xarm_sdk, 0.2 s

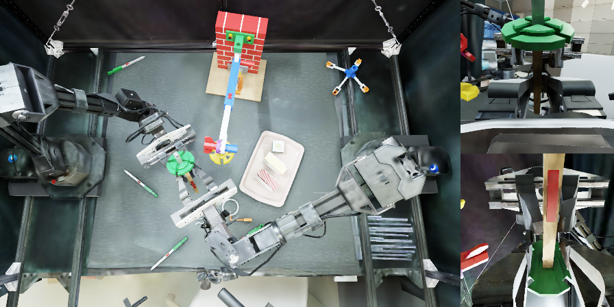R -51 85 253, 83 52 -18, -52 85 5, 24. L -64 82 222, -81 -55 19, -55 83 8, 10. Camera -165 -10 877, 23 -1 -97, -1 -100 1
right.set_servo_cartesian([-51.3, 85.1, 253.3, 166.0, 79.0, -162.1])
right.set_gripper_position(338)
left.set_servo_cartesian([-64.1, 81.7, 222.3, 22.1, -78.3, 11.7])
left.set_gripper_position(133)

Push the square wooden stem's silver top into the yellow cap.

right.set_servo_cartesian([-81.2, 67.4, 266.3, 162.4, 79.1, -165.5])
right.set_gripper_position(352)
left.set_gripper_position(0)
